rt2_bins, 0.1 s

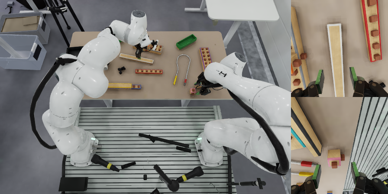R 306 -328 59, -2 35 -94, -100 -5 0, 60. L 577 43 67, 0 1 -100, -97 24 0, 53. Camera -192 -1 1043, 41 1 -91, 0 -100 -1

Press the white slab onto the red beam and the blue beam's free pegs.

0 128 128 128 128 128 128 67 128 128 128 128 128 128 89
